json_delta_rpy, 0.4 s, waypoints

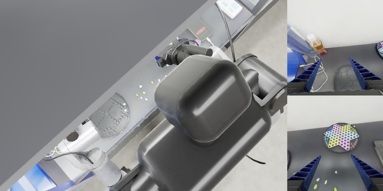R 334 -232 95, 74 7 -67, -1 -99 -11, 101. L 433 229 208, 77 -9 -63, -10 -99 2, 96. Camera 75 129 1209, 14 -14 -98, -69 -73 0

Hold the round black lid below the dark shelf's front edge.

{"right": {"position": {"x": -8.9, "y": -22.2, "z": -5.2}, "rotation": {"roll": 5.0, "pitch": 10.1, "yaw": -11.3}, "grip": 0.87}, "left": {"position": {"x": -26.2, "y": 4.5, "z": -35.5}, "rotation": {"roll": 0.6, "pitch": 8.1, "yaw": 0.6}, "grip": 0.79}}
